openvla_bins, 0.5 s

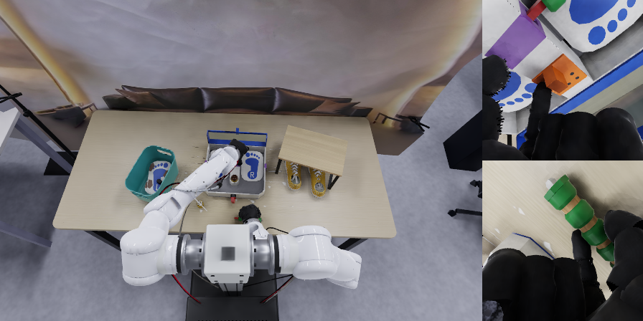R 39 275 1299, 0 49 87, -10 87 -49, 21, tips -39 -132 194, -20 -155 193, -42 -128 96, -29 -131 86, -8 -124 84. L -11 -9 1385, 15 59 79, 15 -81 57, 35, tips -20 130 202, -13 170 188, -28 134 93, -16 135 89, 2 128 78. Camera 1279, 1 -49 -87

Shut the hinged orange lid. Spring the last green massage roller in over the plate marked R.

128 128 128 128 128 128 0 128 128 128 128 128 128 128 128 128 128 128 128 128 128 128 128 121 115 128 128 128 99 128 128 128 128 128 128 128 128 128 128 128 128 128 128 128
